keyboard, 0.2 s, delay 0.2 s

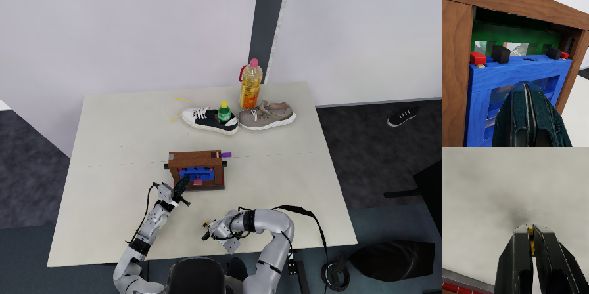R -19 997 180, -16 97 16, -69 1 -72, 4. L -116 875 339, 57 -15 81, 79 -17 -59, 0. Camera 1035, 0 88 47, 100 -1 0

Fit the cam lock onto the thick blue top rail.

R> a5 q1 x4
